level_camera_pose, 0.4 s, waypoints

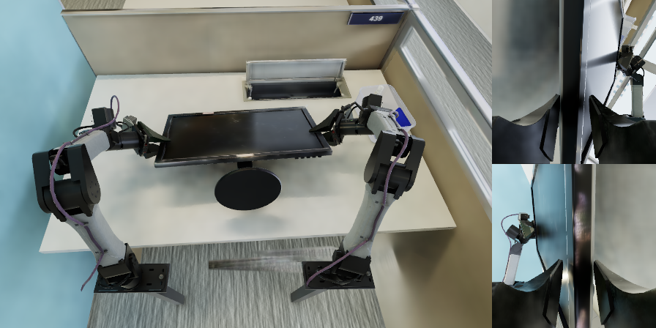R 264 755 594, -78 51 36, 41 86 -31, 37. L -264 757 543, 73 50 47, 34 -85 40, 36. Camera 870, 2 85 52, 100 -2 0
R566689399422551536541586469037 L434689386573550547534415540036

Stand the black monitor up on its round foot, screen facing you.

R564685397416542534534590472000 L435687385576546546531412536000
